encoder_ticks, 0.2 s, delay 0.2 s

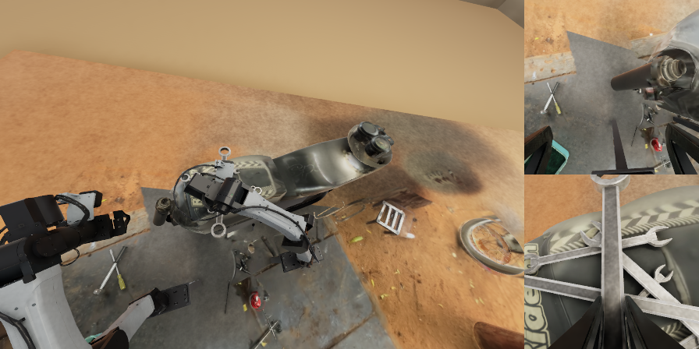R joints 55 119 137 -86 33 63, 331 -4 40, 63 -6 -78, -23 -97 -11, 20. L joints 12 76 98 -85 7 12, 270 349 59, 46 -2 -89, -2 -100 1, 98. Camera 58 -3 643, 41 -23 -88, -26 -96 13
2671,3397,3608,1069,2423,2768,20,2188,2917,3159,1084,2124,2183,98

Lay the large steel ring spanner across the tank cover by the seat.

2666,3382,3621,1076,2450,2765,0,2188,2917,3159,1084,2124,2183,98
